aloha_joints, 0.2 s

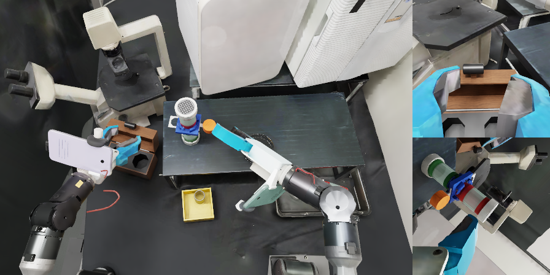R joints -5 58 -50 67 56 -68, 340 -107 291, 66 68 -33, -24 60 76, 76. L joints -8 64 -53 -19 28 161, 394 181 183, 82 -32 -47, -36 -93 2, 55. Camera 57 -44 910, 40 -2 -92, -5 -100 0
[-0.133, 1.113, -0.934, -0.330, 0.494, 2.810, 0.45, -0.096, 1.011, -0.873, 1.163, 0.970, -1.181, 0.62]

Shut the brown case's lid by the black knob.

[-0.123, 1.134, -0.944, -0.294, 0.489, 2.783, 0.46, -0.096, 1.011, -0.873, 1.163, 0.970, -1.181, 0.63]
